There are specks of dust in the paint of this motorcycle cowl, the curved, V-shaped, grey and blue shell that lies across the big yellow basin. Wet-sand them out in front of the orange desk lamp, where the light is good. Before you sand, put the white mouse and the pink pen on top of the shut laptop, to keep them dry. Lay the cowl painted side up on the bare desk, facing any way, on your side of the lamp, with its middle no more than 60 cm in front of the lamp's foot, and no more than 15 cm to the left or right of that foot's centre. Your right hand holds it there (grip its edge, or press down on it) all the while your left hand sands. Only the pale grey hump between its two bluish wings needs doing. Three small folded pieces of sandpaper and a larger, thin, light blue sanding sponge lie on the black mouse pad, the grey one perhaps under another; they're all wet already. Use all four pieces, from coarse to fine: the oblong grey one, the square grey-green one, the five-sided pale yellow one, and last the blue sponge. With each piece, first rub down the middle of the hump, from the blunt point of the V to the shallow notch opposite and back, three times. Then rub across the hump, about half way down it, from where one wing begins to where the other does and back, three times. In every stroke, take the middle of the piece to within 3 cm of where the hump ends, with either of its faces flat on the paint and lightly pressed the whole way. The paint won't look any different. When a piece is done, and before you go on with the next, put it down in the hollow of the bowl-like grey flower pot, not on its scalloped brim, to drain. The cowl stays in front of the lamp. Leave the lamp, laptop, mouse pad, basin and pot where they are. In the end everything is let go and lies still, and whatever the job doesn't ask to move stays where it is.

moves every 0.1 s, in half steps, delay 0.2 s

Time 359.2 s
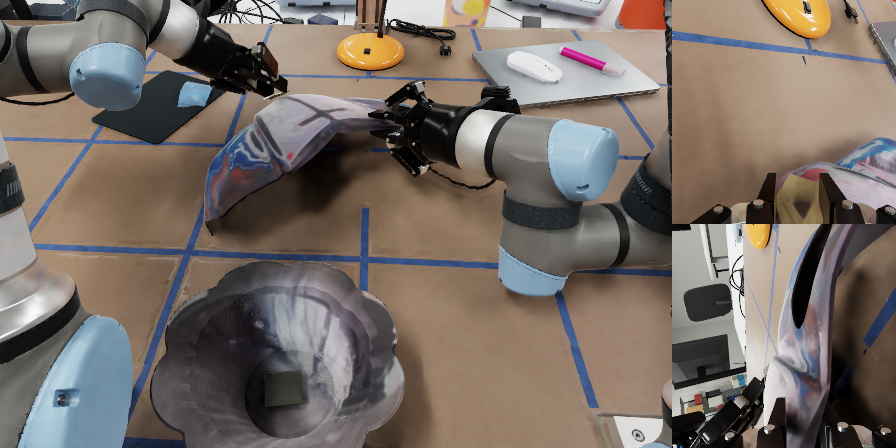C547 R517599390439534571513593466022 L480604420566568533575444465030

R500504498 L500504498
R500504498 L500504498
R500504498 L500504498
R500504498 L502504498
R500504498 L502504496
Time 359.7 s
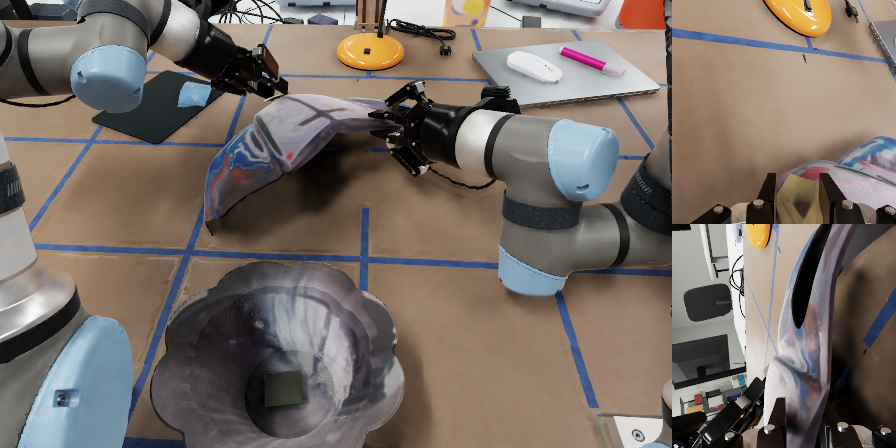C547 R517599390439534571513593466022 L480604420566568533575444465030

R502504498 L500500500
R502504498
R500504498 L500498500
R500504498 L498498502
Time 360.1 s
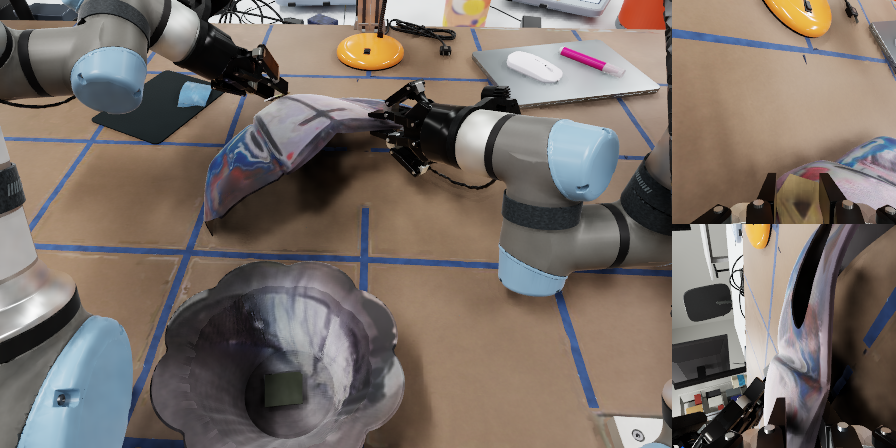C547 R517599390439534571513593466022 L480604420566568533575444465030

R500504498 L498496502
R500504498 L498494502
R500504498 L498492502
R500504498 L498490504
R500504498 L498490504
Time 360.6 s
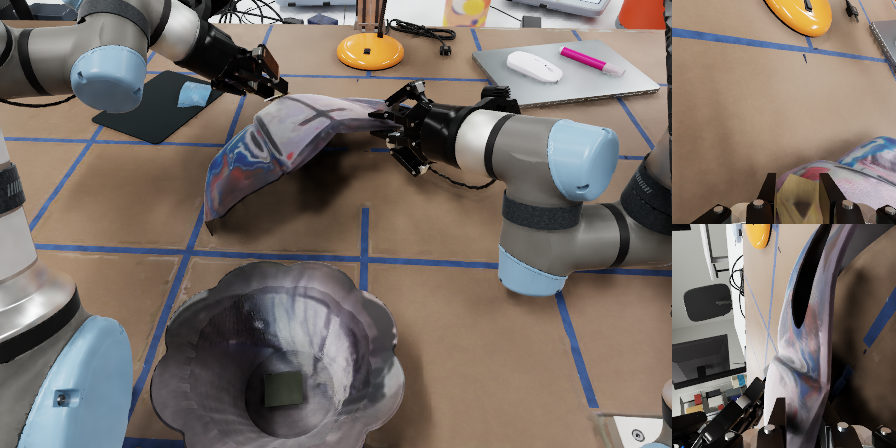C547 R517599390439534571513593466022 L480604420566568533575444465030

R502504498 L498490504
R500504498 L500488502504500502490
R500504498 L502488498506500503490
R500504498 L507486491510500505490
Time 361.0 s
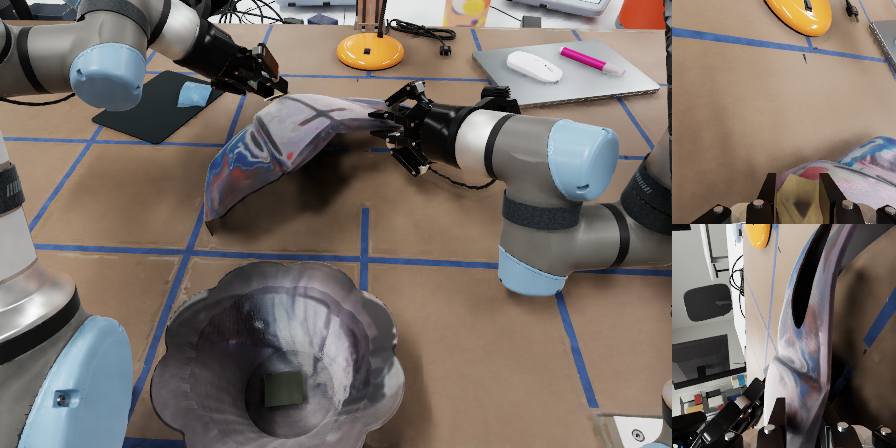C547 R517599390439534571513593466022 L480604420566568532575444466030

R500504498 L511486485513500507490
R500504498 L511488485511500507490
R500504498 L513488483513500507490
R500504498 L514488481513500509490
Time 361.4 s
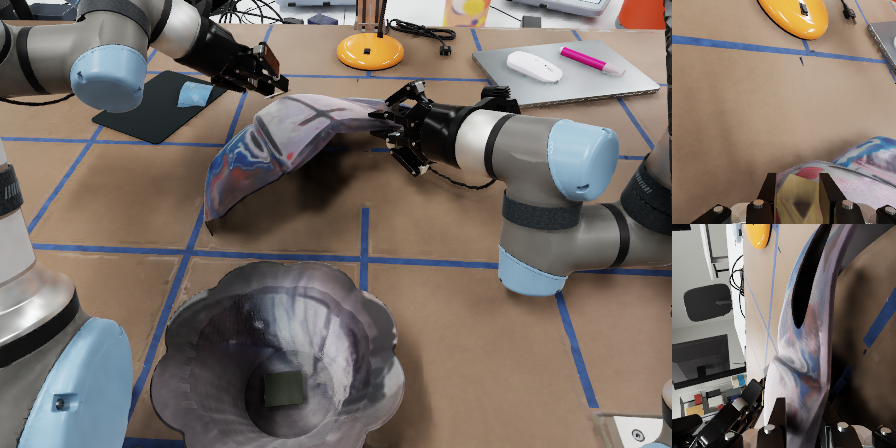C547 R517599390439534571513593466022 L481603419564568535576446464030

R502504498 L513490483511500507490
R500504498 L514490481513500509490
R502504498 L514490479515500509490
R500504498 L516488477515500511490
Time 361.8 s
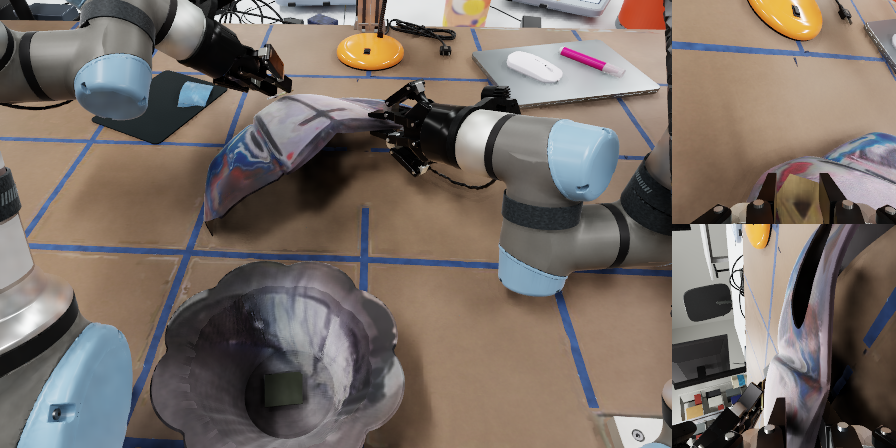C547 R517599390439534571513593466022 L482601417562568538578451461030

R500504498 L518488476517500513490
R500504498 L520488474517502513490
R500504498 L520488472517502513490
R500504498 L516492477513502509490
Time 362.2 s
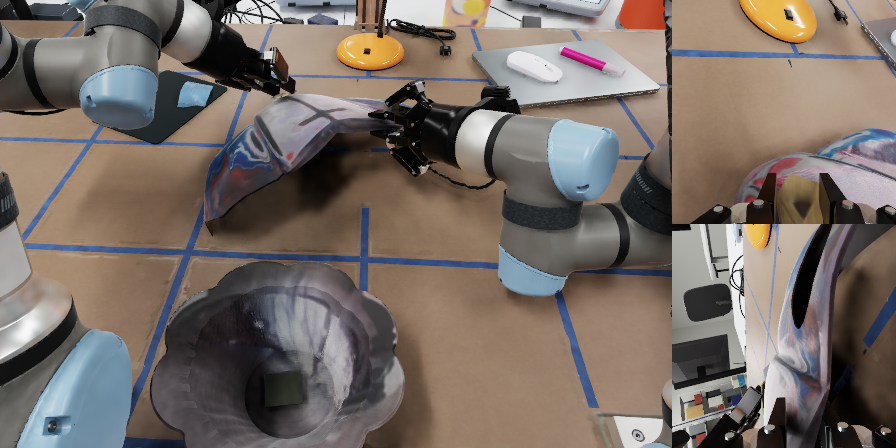C547 R517599390439534571513593466022 L484600415559568543580457458030

R500504498 L516492477513502509490
R500504498 L516492477513500509490
R500504498 L514496479511500507490
R500504498 L516494477511500507490
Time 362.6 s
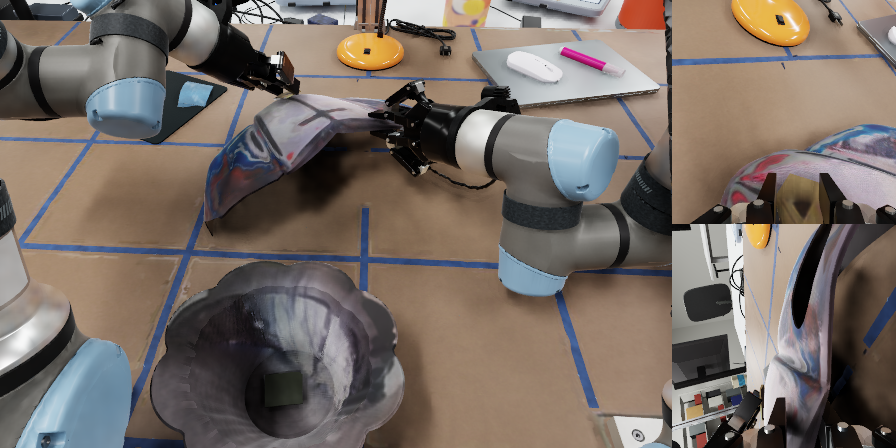C547 R517599390439534571513593466022 L485599413556568547582464455030

R500504498 L518494474511500507490
R502504498 L520492472511500509490
R502504498 L520492470511500507490
R500504498 L520492472511502507490
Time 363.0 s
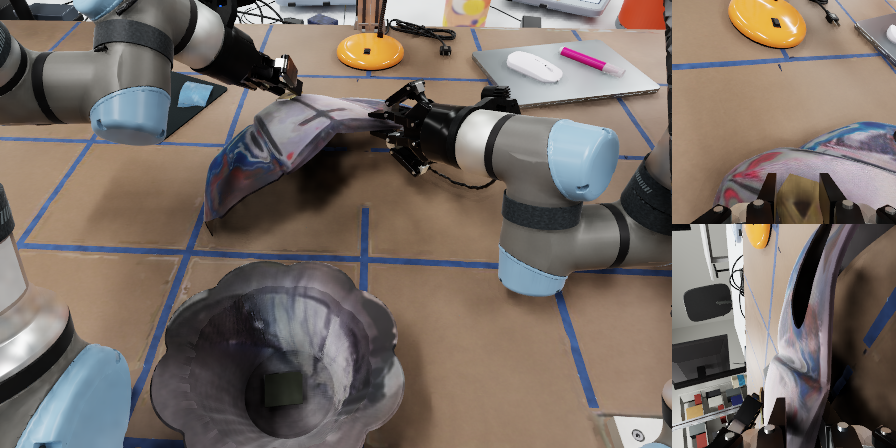C547 R517599390439534571513593466022 L487598411554568550583468454030

R500504498 L518492472509502507490
R500504498 L518492472509502507490
R500504498 L518492472509500507490
R500504498 L520492472508500505490
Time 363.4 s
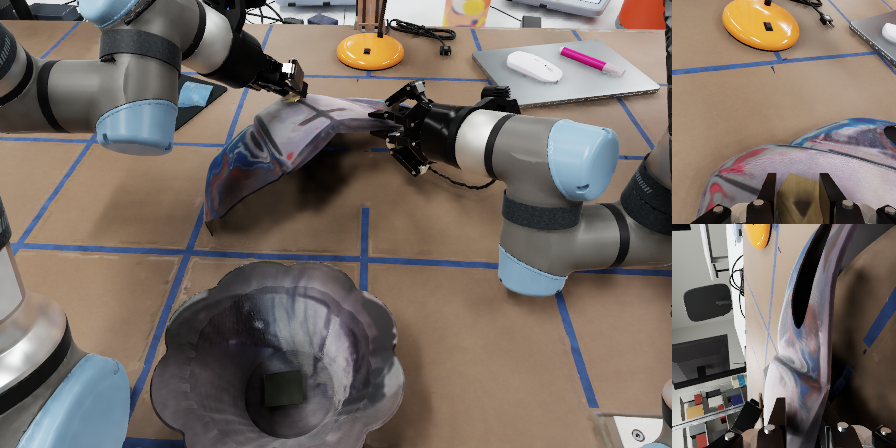C547 R517599390439534571513593466022 L489597408552567553584473452030

R500504498 L516494477506500505490
R500504498 L516494477506500505490
R500504498 L516494477506500505490
R502504498 L518494474508500505490
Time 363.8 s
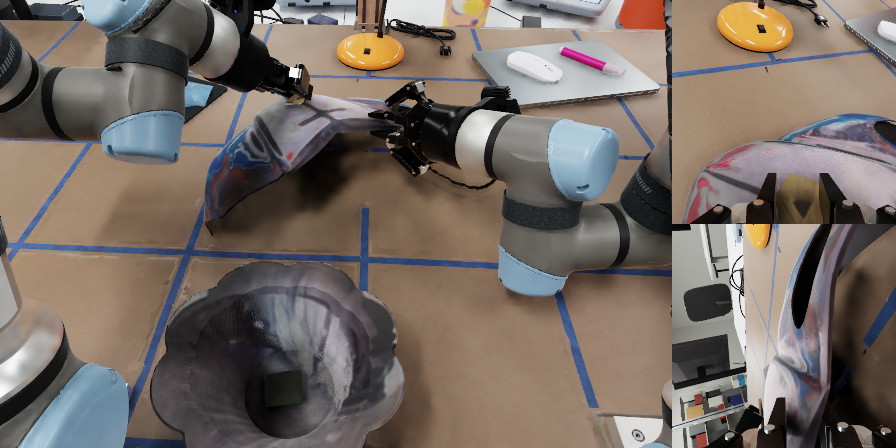C547 R517599390439534571513593466022 L491596405550567555584477451030

R500504498 L518496474506500503490
R500504498 L518496474506502503490
R500504498 L518496474506502503490
R500504498 L520496472506502505490
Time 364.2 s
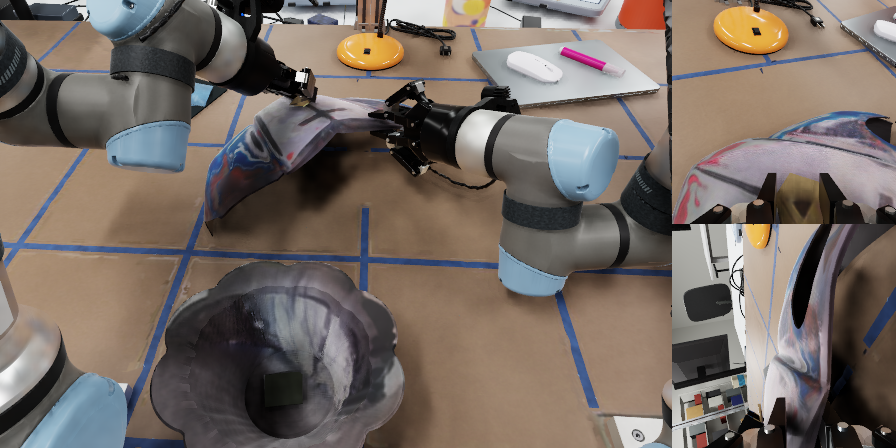C547 R517599390439534571513593466022 L493595402549566557585480451030

R500504498 L518496474506500503490
R502504498 L518496472504500504490
R502504498 L520496472504500504490
R500504498 L520496470
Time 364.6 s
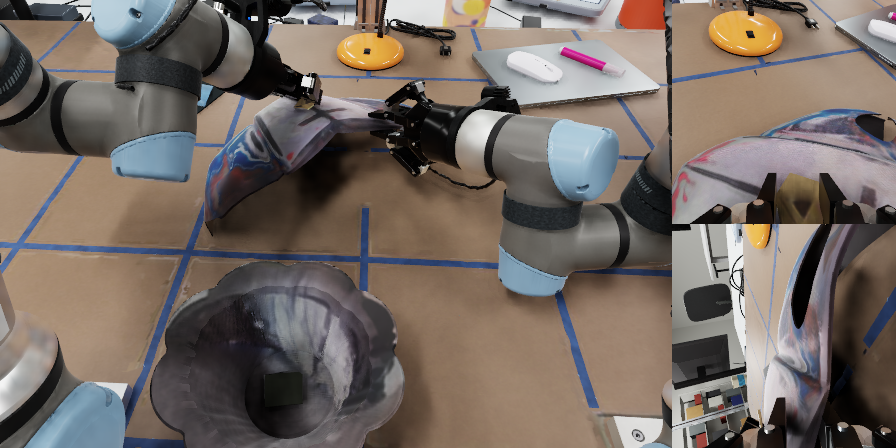C547 R517599390439534571513593466022 L495594400548565559585483450030

R500504498 L520496470504500504490
R500504498 L516498475
R500504498 L516498475
R500504498 L516498475502502502490
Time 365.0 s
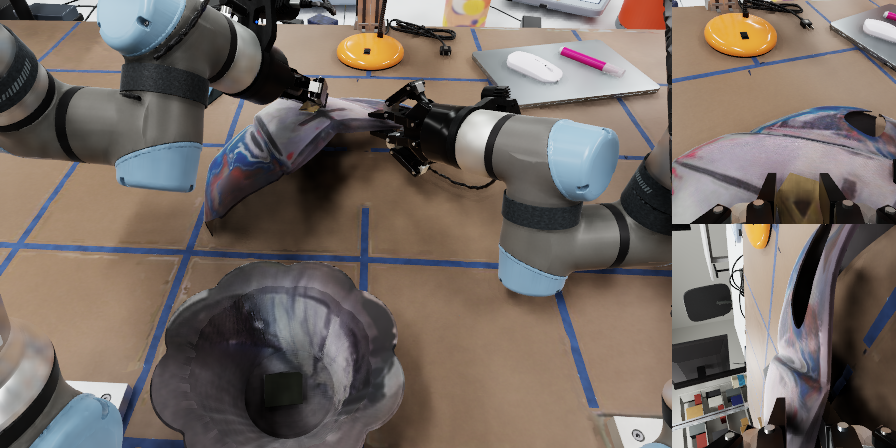C547 R517599390439534571513593466022 L497593397547564561585485450030

R500504498 L518498474502502502490
R502504498 L518498474502502504490
R500504498 L516498475504500504490
R500504498 L516498477504500504490
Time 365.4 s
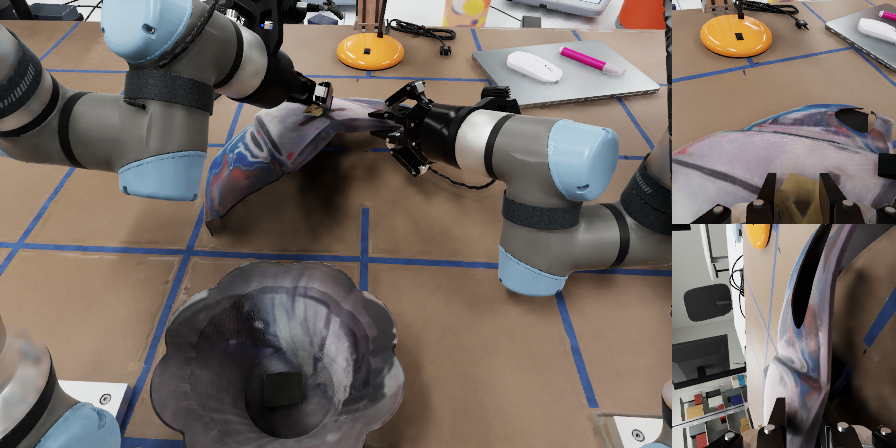C547 R517599390439534571513593466022 L498593394546564561585487449030

R500504498 L514498479506500503490
R500504498 L512498481504500504490
R500504498 L511498483504500504490
R500504498 L511498485504500504490
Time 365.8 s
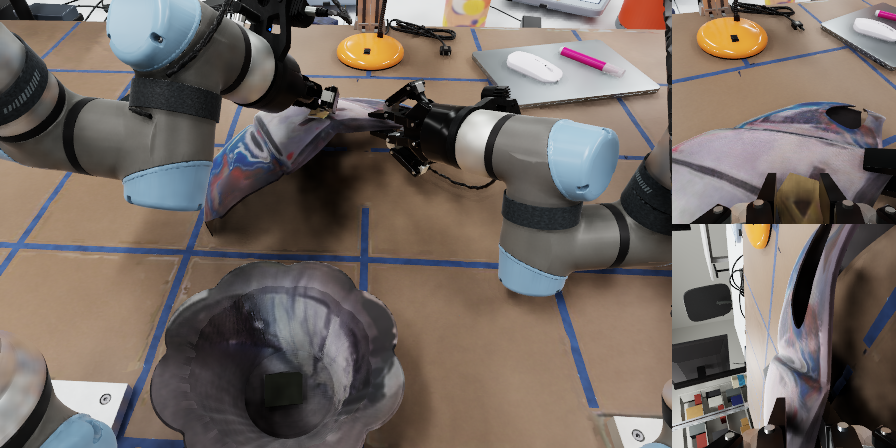C547 R517599390439534571513593466022 L500592391545563563585489449030

R500504498 L509498485504500504490
R500504498 L509498485504502504490
R500504498 L509498487504502504490
R500504498 L507500487504500504490
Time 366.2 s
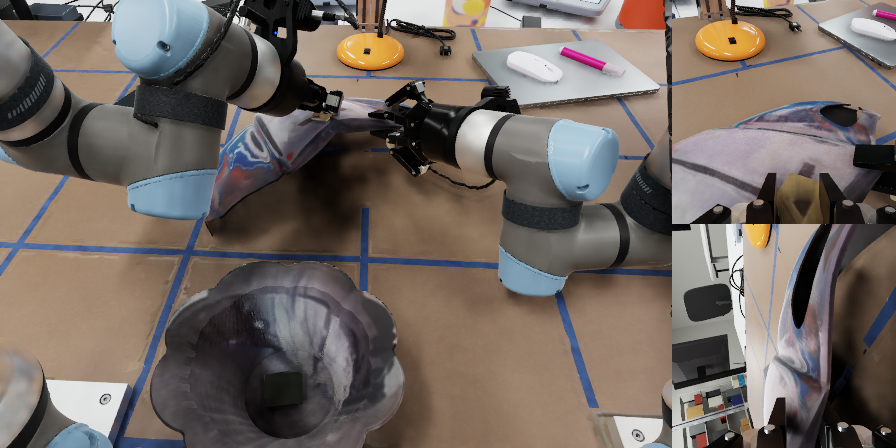C547 R517599390439534571513593466022 L501592390544563564586492449030

R502504498 L507500489
R500504498 L507502489504500504490
R500504498 L507504489
R500504498 L507504489
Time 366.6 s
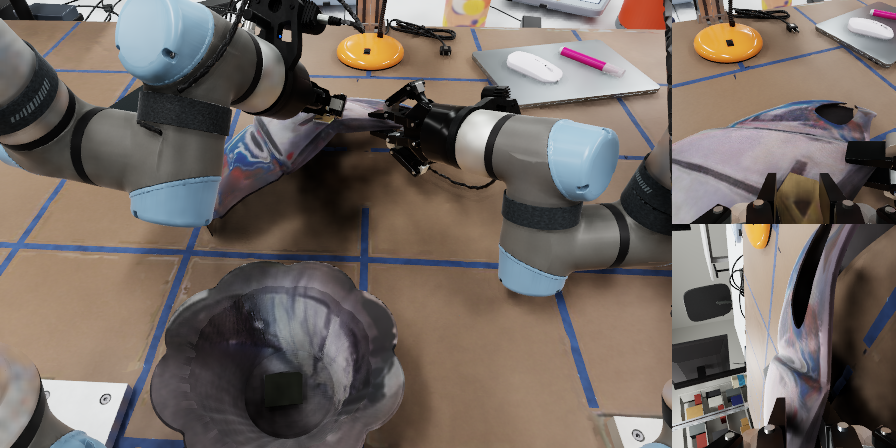C547 R517599390439534571513593466022 L502592388544562565586494449030

R500504498 L507506489504500502490
R500504498 L507506489
R500504498 L507506489
R500504498 L507506489502500502490
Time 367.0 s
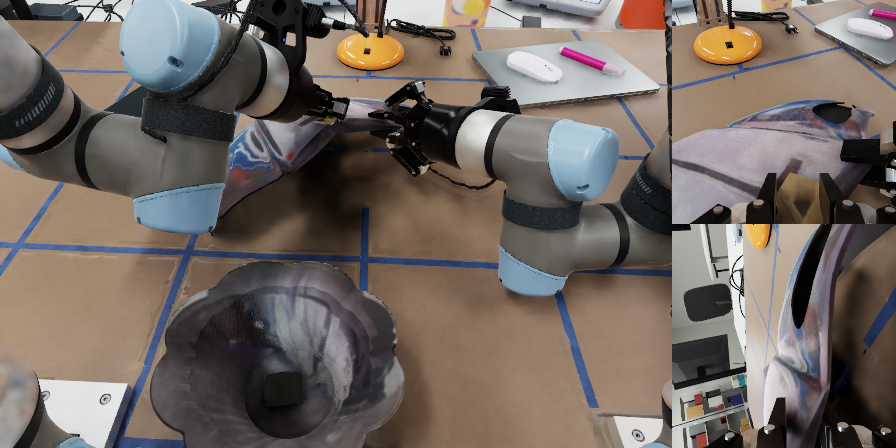C547 R517599390439534571513593466022 L503592387543561566586496449030

R502504498 L507506489
R500504498 L505504490
R500504498 L505504490500502504490
R500504498 L505504490
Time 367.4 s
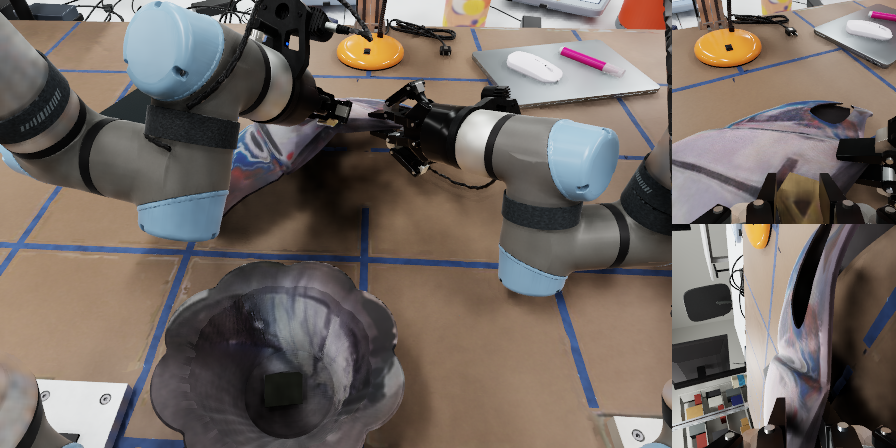C547 R517599390439534571513593466022 L504592387542560567586497449030

R500504498 L505504492
R500504498 L503504492
R500504498 L503504494
R500504498 L502504496
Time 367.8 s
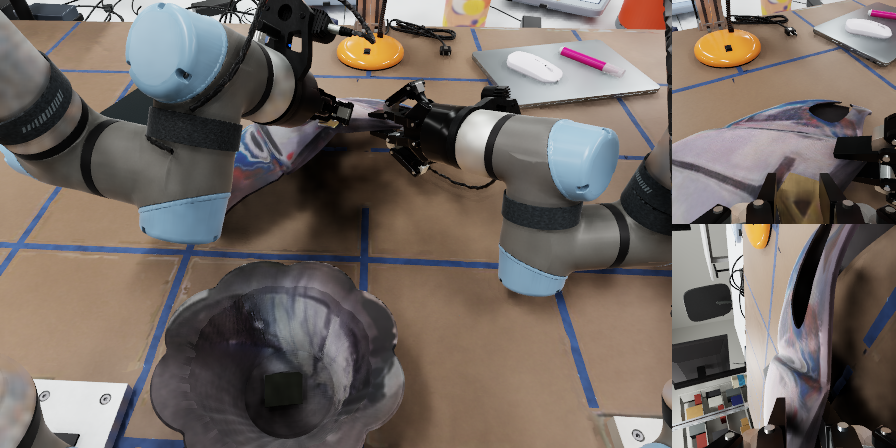C547 R517599390439534571513593466022 L504592386542561568586498449031

R502504498 L502504496
R502504498 L502504496
R500504498 L502504496
R500504498 L502504496
R500504498 L502504496
R500504498 L502502498
R500504498 L502502498
R500504498 L502502498
R502504498 L500502500500500500490
R500504498 L496502504502500502490
R500504498 L495504506
R500504498 L491504511
R500504498 L489504513
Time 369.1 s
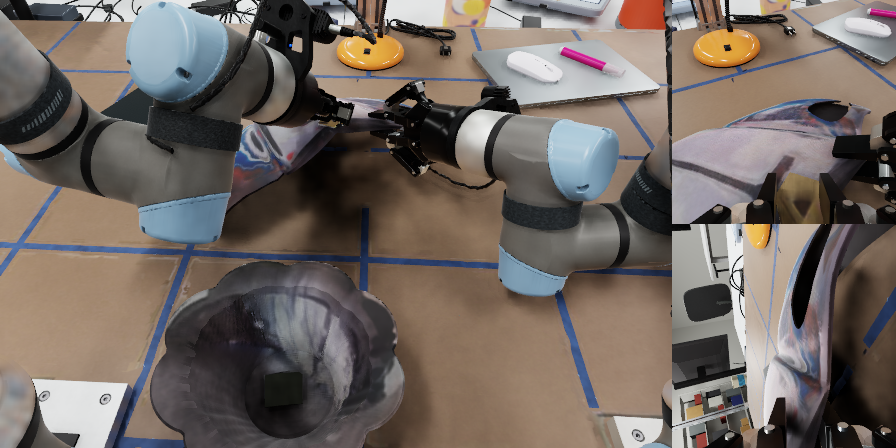C547 R517599390439534571513593466022 L504592386542561568586499448031

R500504498 L487504515
R500504498 L487504517498500498490
R500504498 L487504517
R500504498 L487504517496500496490
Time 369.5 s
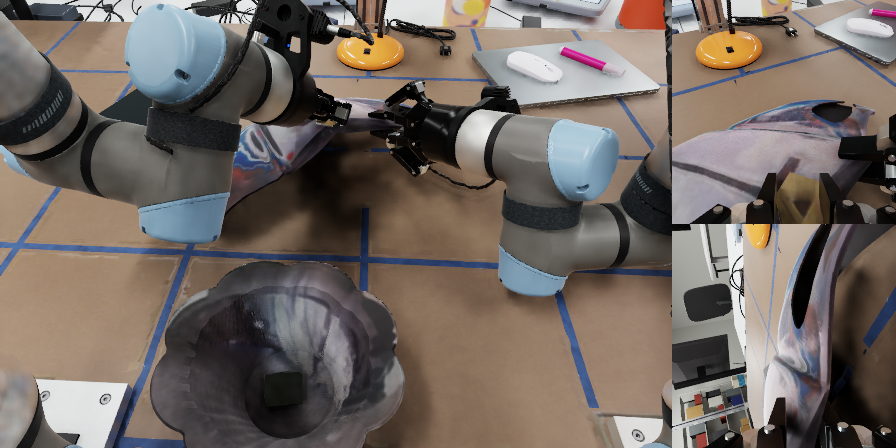C547 R517599390439534571513593466022 L503592387541560568586500448031

R500504498 L487504517494500497490
R502504498 L487504517494500497490
R500504498 L487504517494500497490
R500504498 L485504517494500497490
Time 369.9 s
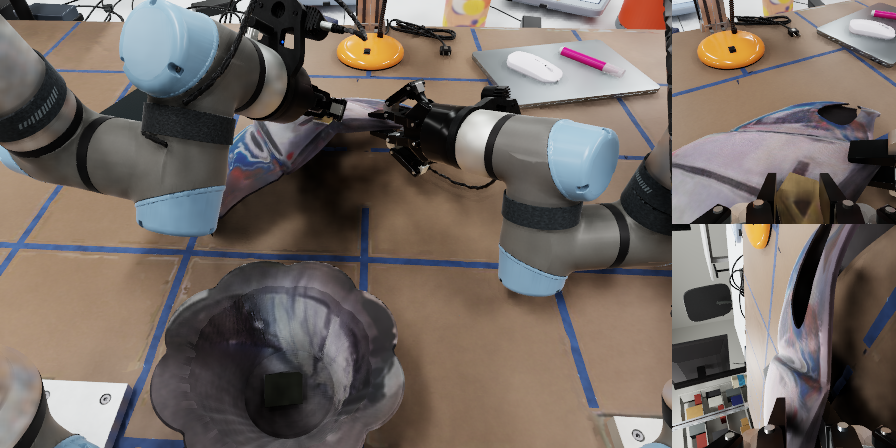C547 R517599390439534571513593466022 L502592389542560567585498448031

R500504498 L485504517494498497490
R502504498 L484504519492498497490
R500504498 L486504519492498497490
R500504498 L487504517494500497490
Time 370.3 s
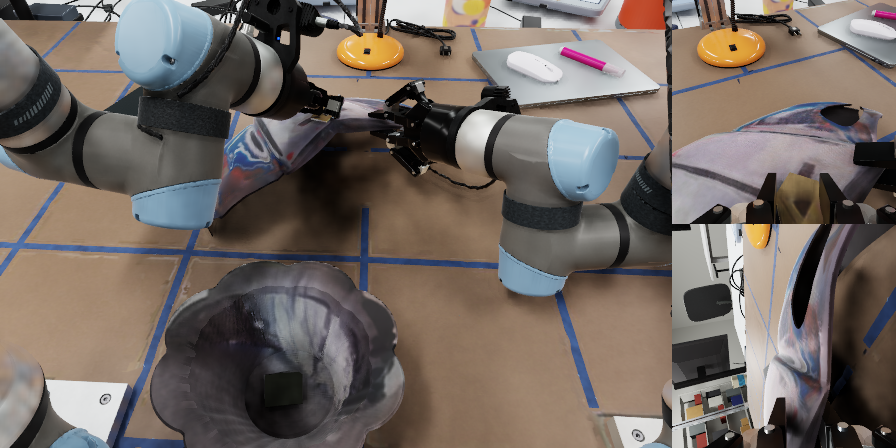C547 R517599390439534571513593466022 L501592390543561566585496448031

R502504498 L485504517494500497490
R500504498 L487504517496500496490
R500504498 L487504517
R500504498 L486504519496500496490
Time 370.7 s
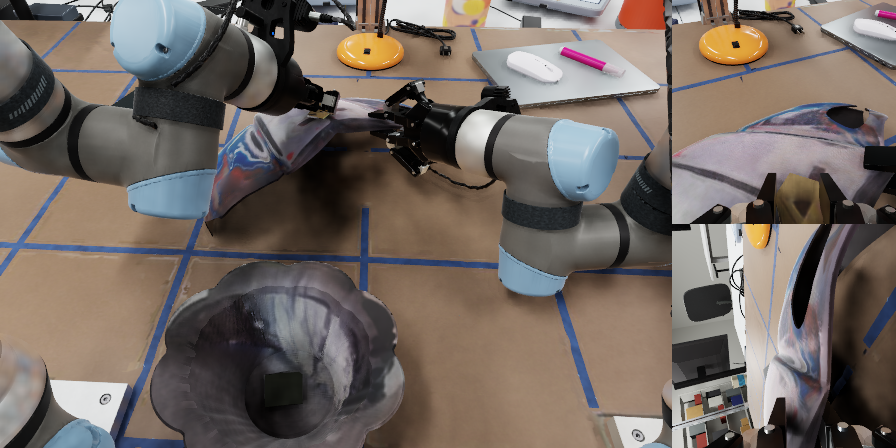C547 R517599390439534571513593466022 L500592392544562565585494448031

R502504498 L486504519
R500504498 L487504517
R500504498 L489506515
R500504498 L489504515498500498490
